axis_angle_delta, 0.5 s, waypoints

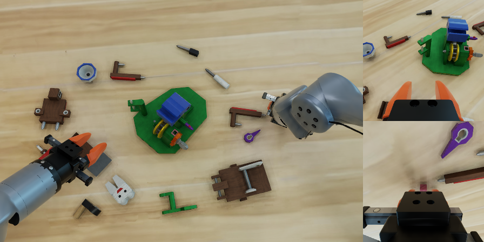R 377 -254 16, 32 -17 -93, 46 89 0, 30. L 302 163 137, 59 -47 -66, -62 -79 0, 31. Camera 138 1 756, 30 -2 -95, -8 -100 0

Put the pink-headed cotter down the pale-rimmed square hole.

right position: 0.0 0.0 0.0; rotation: 0.18 -0.98 -0.09 0.4; gripper: 0.0
left position: 0.0 0.0 0.0; gripper: 3.2
